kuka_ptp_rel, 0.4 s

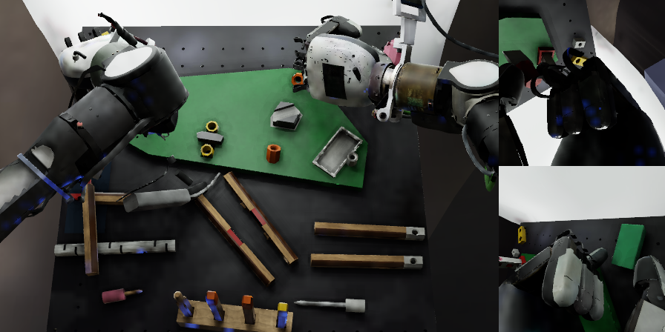R joints -30 -92 123 -80 52 -57, 647 -154 44, 35 -4 -94, -13 -99 -1, 36, tips 40 102 67, 43 40 73, 23 74 2, 36 73 -13, 47 71 -29. L joints 5 -88 89 51 78 -17, 532 123 105, 8 -36 -93, 69 69 -21, 15, tips 35 -92 74, 32 -48 77, 25 -73 17, 41 -70 5, 56 -67 -8. Camera 153 -24 854, 38 1 -93, -4 -100 -3

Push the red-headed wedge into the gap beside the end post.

R: GRIP(42.5)
L: PTP_REL {A1 2.11, A2 -2.11, A3 6.01, A4 3.07, A5 -3.46, A6 -2.13}
L: GRIP(0.0)
